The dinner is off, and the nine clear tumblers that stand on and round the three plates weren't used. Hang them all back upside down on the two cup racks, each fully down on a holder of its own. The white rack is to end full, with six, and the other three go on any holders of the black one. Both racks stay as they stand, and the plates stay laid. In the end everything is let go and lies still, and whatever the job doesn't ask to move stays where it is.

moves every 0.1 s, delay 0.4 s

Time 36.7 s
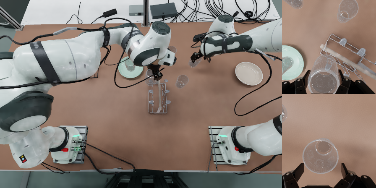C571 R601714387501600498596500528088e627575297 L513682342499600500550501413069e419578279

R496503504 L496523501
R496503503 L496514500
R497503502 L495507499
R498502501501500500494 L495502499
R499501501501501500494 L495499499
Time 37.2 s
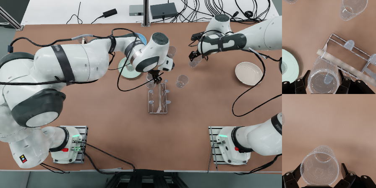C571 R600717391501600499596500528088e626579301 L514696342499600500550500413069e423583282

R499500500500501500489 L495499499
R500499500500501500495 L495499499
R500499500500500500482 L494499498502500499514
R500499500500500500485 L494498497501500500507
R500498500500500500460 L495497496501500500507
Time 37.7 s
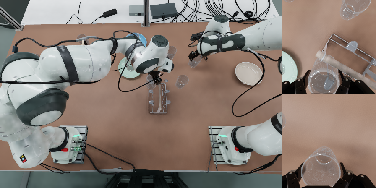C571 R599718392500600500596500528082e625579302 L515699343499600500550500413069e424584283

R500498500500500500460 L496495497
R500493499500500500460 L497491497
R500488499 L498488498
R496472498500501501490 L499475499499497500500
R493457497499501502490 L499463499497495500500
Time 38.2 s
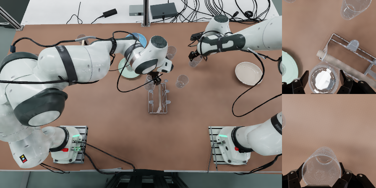C571 R599718392500600500596500528079e625579302 L514699343499600501549501413076e423583283

R484442492498503505490 L499451498494491498500
R476431488497505508490 L501443498491486496500
R464430482496507513490 L503444498486482492513
R457433479496509517490 L505448497483479489513
R451440477495509521490 L504455499481478487513
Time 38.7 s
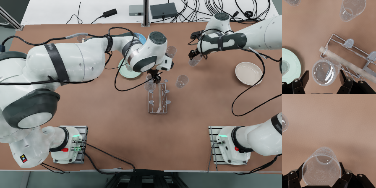C571 R597712393500600500596500527079e626577299 L512688343500600502551501414076e418579281

R449446477495508523490 L504459500481479486500
R449452477495507524490 L503462502481480484500
R450455478496505525490 L502464504481480483500
R454460479497504525490 L499469505482482482500
R458462479497503525490 L496473506483483482500
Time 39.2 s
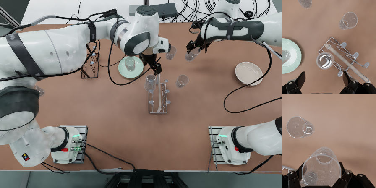C571 R581690389481598498597519516079e628571290 L510668345514598489568482429089e410574279

R470470481498501519490 L497481503487488485500
R471471481499501520490 L495484506488489483500
R468469481499502522490 L495485509488489480500
R475474482500501518490 L498489508491491483500
R475472482500501519490 L494491513491491482500
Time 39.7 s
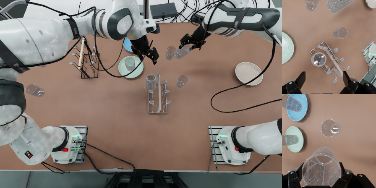C571 R563678385455589496589545507079e629569285 L507657349536591478577458452089e403570279

R471469482501501522490 L494490516491489479500
R466466482501501526490 L493491520490488475500
R466465482501502527490 L488493524490486474500
R467465483501502527490 L486495525491486473500
R468466484501502527490 L487494526492486473500
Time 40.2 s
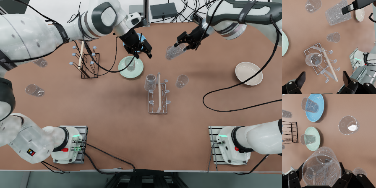C571 R551671381437578496577563502079e629568283 L503653353555579474572439467089e397568278

R469466485502502528490 L490493526494486472500
R469466487502502528490 L492491526494487472500
R470468489503502528490 L496488526495487471500
R471470491503502528490 L499487527496488471500
R480477496503502521490 L502489524497491478500
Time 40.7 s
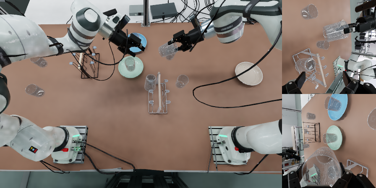C571 R538663377418557497557582499079e629567282 L497653361578558477556419485089e393567279

R482480499503502519490 L507490523498492479500
R484480501503503519490 L512489524499492480500
R483479502503503519490 L514489524499492479500
R488483502503503515490 L512492521500494484500
R491485503503503514490 L511493520500494485500
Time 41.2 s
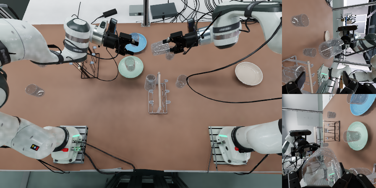C571 R527655373405531497531595498079e628568283 L493651366593533486533406497089e391567281

R492484504503503513490 L511492519501495486500
R492483505503503513490 L512490519501494486500
R492483505503503513490 L512491518501494486500
R493484506503503512490 L512492518501495487500
R493484507504503512490 L511493517501495487500
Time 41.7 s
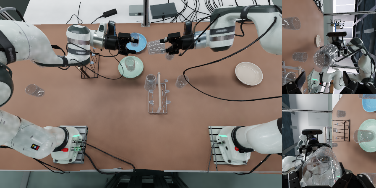C571 R521653371401517497517599497079e628570286 L495650369598518492518402500089e391569284

R493484508504503511490 L511493517501495487500
R495485509504504510490 L509494517501495489500
R497486510503504508490 L507495517501496492500
R499486510503504507490 L506495517501496493500
R500486510504504506490 L505494517501497493500
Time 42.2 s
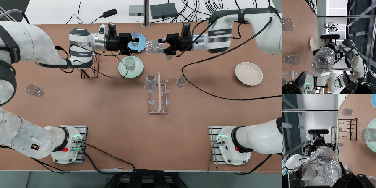C571 R518651370400508497508600497079e627571289 L497648369600508496509400501089e392570285

R500486510504503506490 L505494517501497493500
R500486510504503506490 L505494516501497494500
R500489508503503505490 L505497515501497495500
R500493506502502503490 L505498512501498497500
R499498502 L505499509
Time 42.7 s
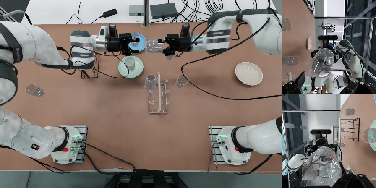C571 R517650371400504498504600498079e627571290 L498647370600504497504400501089e392570287

R499500500 L503499505
L502499502
hold
L500499498
L500499498
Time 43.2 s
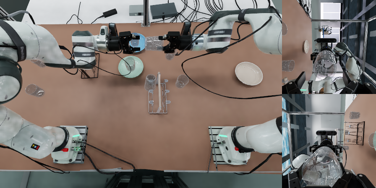C571 R517647373400500500500600500079e627571290 L499647373600500500500400500089e393571289

L500499497
L500499497
L499499498
L499499498
L499499498
L499499498
L499499498
L499499498
L499500498
L499500498
L499500498
L499500498
L499501498
L499501499
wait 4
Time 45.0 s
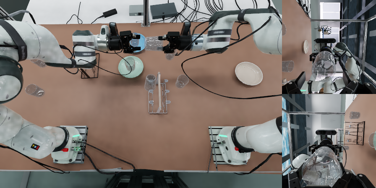C571 R517647373400500500500600500079e627571290 L500646373600500500500400500089e393572289

R500499500 L508500500
R500499501 L516500499
L525500499
L532499501
L530498503
L525499506
L516500509
L510502511
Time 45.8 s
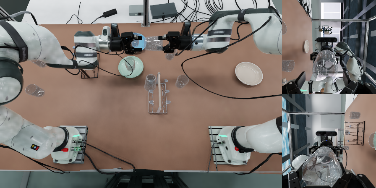C571 R517647373400500500500600501079e627571290 L503647372600501500501400500089e394572288

L507503511
L507504511
L507503511499500498491
L506503510499500498491
L505503507499500499483
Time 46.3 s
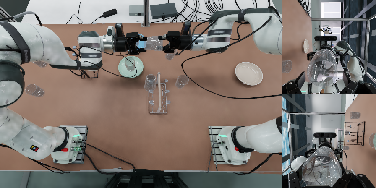C571 R517647373400500500500600501079e627571290 L508646370600502500502400499089e396572288

L503501504499501499491
R500500499 L500499502500501499486
L498497500500500499494
R500499499 L497497498500500500479
R500498498 L497498497500500500482
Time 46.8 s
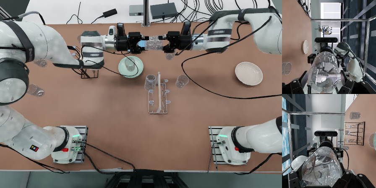C571 R517647373400500501500600501079e627571290 L510647373600501500501400500072e397573290

R500498498 L497498497500500500460
R500498498 L497498497500500500460
R500498498500500500514 L497497497500500500460
R500498498500500500509 L497497497
R500498498500500500509 L497497497
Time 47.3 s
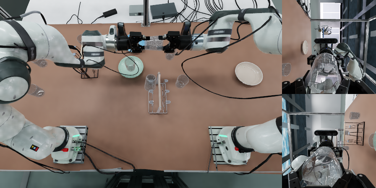C571 R517647373400500501500600500079e627571290 L510647374600500500500400500068e397574291

R500498499500500500506 L498497497
R505501499 L495496496500501501490
R509502499 L492497496
R519503499500500498500 L482498496500501505490
R529504498500499497500 L472499496500502509490
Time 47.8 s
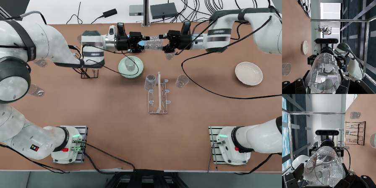C571 R517646373400500500500600500088e627571290 L510647374600500500500400500068e397574291

R539507494500496493500 L461501496501503514490
R546510490500493489500 L453503497501504519490
R547513485500490485500 L449504497502504522490
R546516482501489482500 L449504497502504524490
R542520478502488480500 L450504497502504524490
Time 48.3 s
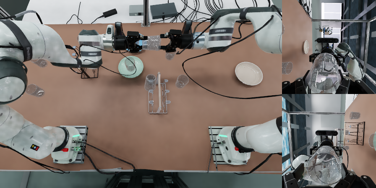C571 R521646374400502499502600501088e628571289 L505647374600505499505400501068e395572289

R538522477503487478500 L451505497502505524490
R536524476504487478500 L451506498503506524490
R535526477505487478500 L450507499503506525490
R534527479506488477500 L450507501504507525490
R534529480507489477500 L451505503504507524490
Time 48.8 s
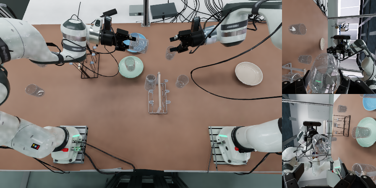C571 R536652369404524484524597504088e631568285 L486649373595532494532405499068e389567281

R533530480508489477500 L452504506505508524490
R532530478509489477500 L453503507505509523490
R531532476510490477500 L453502506506510523490
R530533473510490477500 L452502506506511523490
R531535471511491477500 L452502506506511523490
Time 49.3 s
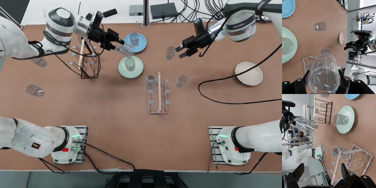C571 R548660360419552472549586517088e632566279 L467653372580559488559419492068e385565276

R532535470512491477500 L451502507506512523490
R532537470513491477500 L451502507507512523490
R532537470514492477500 L450503508508513523490
R532538471514492477500 L450503508509514522490
R532539471514493477500 L450503507510514522490
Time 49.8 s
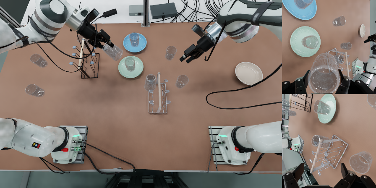C571 R559671353442575470568566533088e632564273 L449657372558580483577440478068e383564274

R530541473515493478500 L450503507511515522490
R529542475515493478500 L451504507511516521490
R522531481511495484500 L465502505509512515490
R519530484510496486500 L470505504509513513490
R518528488509496488500 L473507505510513512490
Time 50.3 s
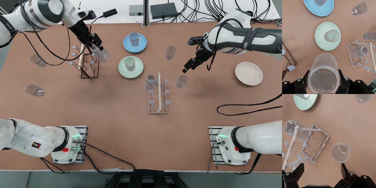C571 R568684345469593480579537549088e632562265 L431660373530594485586466461068e383563272

R517528490509496488500 L474508505510513512490
R513522490506497491500 L482505504508511508490
R511520492505497493500 L486504503508510507490
R509519494504498494500 L487503504507510506490
R509519496504498494500 L488502505507509506490
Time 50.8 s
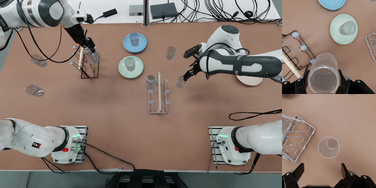C571 R573693341486599490582517555088e631562261 L419663374513599489585483450068e382563270

R508520495503498494500 L489502505507509506490
R507520495503497495500 L490501506506509505490
R506519496502497496500 L492500505506508505490
R506519497502498496500 L492499505505508504490
R506519497502498496500 L492500506506508504490
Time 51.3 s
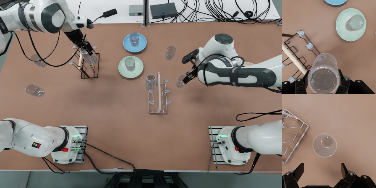C571 R575698339495600497582506557088e630562260 L414667374506600494583492444068e381562268

R505517498501498497500 L493499506505507504490
R504515497500498498500 L495497506505506503490
R505513498 L496495506504506503490
R505511499 L497494506504506503490
R505510499 L498494506504506502490
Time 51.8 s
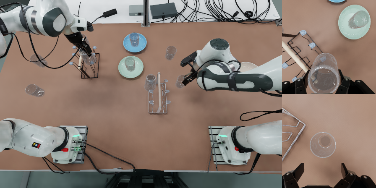C571 R576701339499600500582501557088e629562261 L412669374502600496581496441068e381562267

R505510499 L498494506504505502490
R504509498 L499494505503504502490
R503507498 L500496502502503501490
R501504499 L501498501
hold
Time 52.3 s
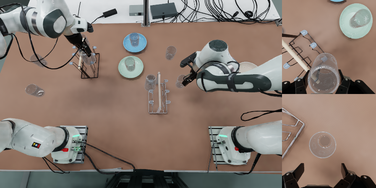C571 R576703339499600500581500558088e629562263 L411669374501600498579498439068e381562267

L499501501
L498502501
L498501501
hold
hold
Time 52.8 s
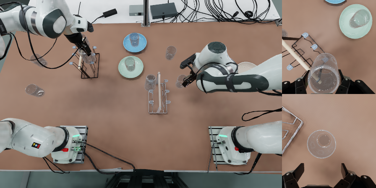C571 R577705338500600500581500559088e628563264 L411668375500600500578500437068e381562266

hold
hold
hold
hold
hold
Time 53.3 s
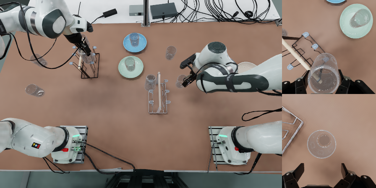C571 R577705339500600500581500559088e628563264 L411668375500600500578500437068e381562266

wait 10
R497504499 L500505500
R494509499 L500510500501500500490
R492516502 L500516500
R490523505 L499522499
R486530510 L499529498
R483535515 L499533499
R480535519 L499538499
R480533522497502501500 L500542500
R482527521497502501500 L500544500
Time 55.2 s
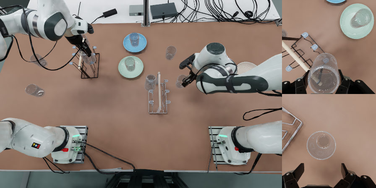C571 R576706339501600502580498560088e628563266 L411671375500600501578500437068e381562266

R484522519498502501500 L500545500
R488516513 L500542499
R491512507 L500539499
R494510503 L500532499
R496509501 L501527498
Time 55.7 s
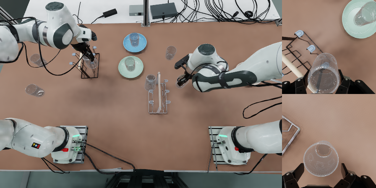C571 R571714345501600501580498560088e626567279 L411686375500600501578501437068e383564272

R496509500 L501517498
R496509500 L501509498
R496508500499501501494 L501504498
R497507501499500501494 L501501498
R498504501499500501489 L501501498
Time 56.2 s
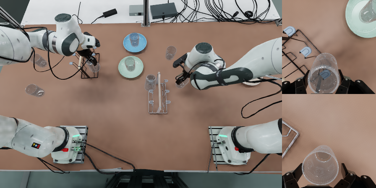C571 R570715347501600501580499559088e625568283 L410698375499600501577501437068e385566278

R499501501500500500495 L501501497
R499499501500500500482 L501501497500499499514
R500498500500500500484 L501501497500499499507
R501498499500500500460 L501501498500499499507
R501498499500500500460 L501500498
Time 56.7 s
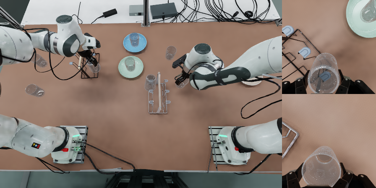C571 R569718347500600500581500559081e625569284 L410699375499600501577501437068e385566279

R501492499500500500460 L501494497
R501486499 L501488497
R500470499499501501490 L501472497498499498500
R500454499498502503490 L502458496497499496500
R499438498495505507490 L503446496493498492500
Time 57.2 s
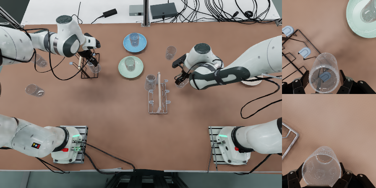C571 R569718347500600500581500559080e625569284 L411699375500600502577501437075e385566279

R499428498494507510490 L505439497490498488500
R496428499492509514490 L508441498486498483514
R492432500491511517490 L510446499484497480514
R483439502491511519490 L514454501483496479513
R477445505490512521490 L518459503483496478500
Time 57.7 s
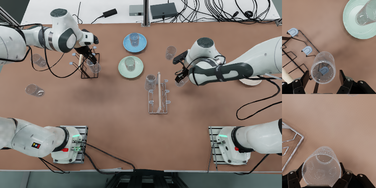C571 R567709348496600496584505554080e626567279 L412689375504600499579496438075e384564275

R468450508490512522490 L523464504484495478500
R463453510491511524490 L527468506484495478500
R459457512492510524490 L529473508484494478500
R458461513493509524490 L529477508485494479500
R465469510495507519490 L522484509488496484500
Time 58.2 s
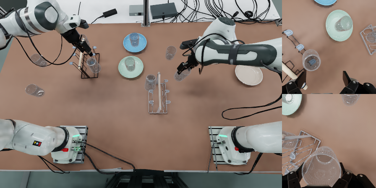C571 R561687350474596488588528538080e629563268 L416669372529594482577466447089e381564273

R463473512495506519490 L523486508489496484500
R460474513495506521490 L525485507490495483500
R462477513496505519490 L523486506491495484500
R459477515496505520490 L523487506491494484500
R455476516496505522490 L525487505491493483500
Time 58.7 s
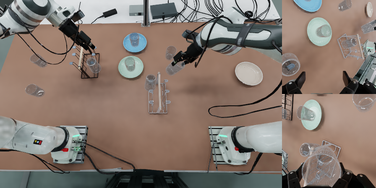C571 R548675354450585486582552522080e629563268 L427658371553580471569440461089e380565278

R457477514497505520490 L523490505492494484500
R455477516498505521490 L524492504492493484500
R453475517499505522490 L526494502491493482500
R456476516500505521490 L524495501492493484500
R455477518500505521490 L525496500493493483500
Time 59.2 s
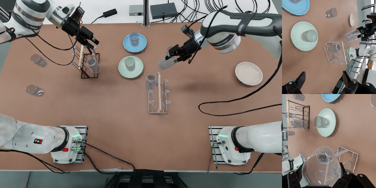C571 R535668359430570488570571510080e628565274 L437652372572563470557422474089e380567282

R453476519500505522490 L526496500494492482500
R456477519500505520490 L524496500495492483500
R454476519501505521490 L525498500495492483500
R452475520501505522490 L526499501495491483500
R456475518501504521490 L524500502496491484500
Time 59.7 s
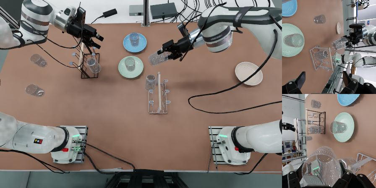C571 R521662363415552491552585503080e627567280 L447649373586545474543411487089e380567284

R454474518501504522490 L525502502497490484500
R455473517501504522490 L524502503498489485500
R457473517502504522490 L523502503498490485500
R468477514502503517490 L516503502499493490500
R472478513502503515490 L514503502499494491500
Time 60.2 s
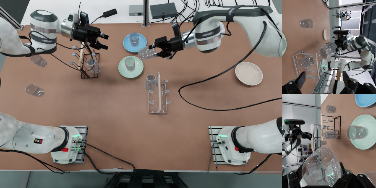C571 R507658367406535495535594500080e624571287 L456647373595527481526404495089e381567284

R475478512502503514490 L512502504499494492500
R476477510502503514490 L512502505500494492500
R478478509502502513490 L512503504500495493500
R481480508502502511490 L510504503500496494500
R483480509502503510490 L509504503500496495500
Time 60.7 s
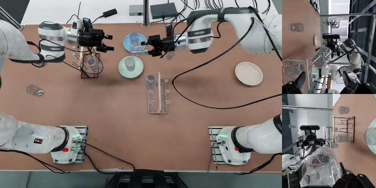C571 R496654370402518497518598498080e621575295 L463646372599512491512401499089e382567284

R485480509502503510490 L509504504500496495500
R485480508502503510490 L509504504500497495500
R486481507503503510490 L509504504500497496500
R488482507503503509490 L508504503500497496500
R490484507502502508490 L507504503500498497500
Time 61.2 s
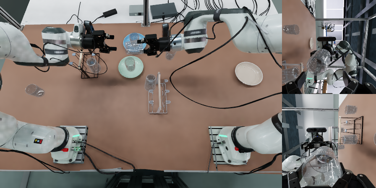C571 R490652371400509498509600498080e620578299 L466646373600504496504400500089e382567284

R493484507502502506490 L506504503
R494484507502502506490 L505504503
R495484506502502506490 L504504504
R495484505502502505490 L504504504
R496487505502502504490 L504504503
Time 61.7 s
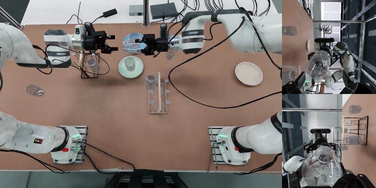C571 R487651371400505498505600498080e619580300 L467646373600501499501400500089e382568284

R498492503501502503490 L504503502
R500496502 L502501502
R502499501 L501499502
R502501501 L500498502
R502501500 L500497502
